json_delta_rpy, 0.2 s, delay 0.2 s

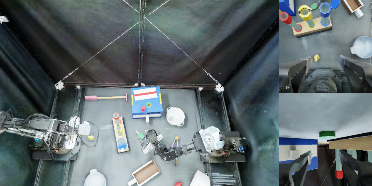R 63 -21 50, 66 63 -40, -68 73 3, 56. L -7 283 268, 0 -41 -91, -100 0 0, 58. Camera -223 13 1228, 44 -1 -90, 1 -100 2

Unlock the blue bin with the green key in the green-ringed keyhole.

{"right": {"grip": 0.93}, "left": {"grip": 0.96}}
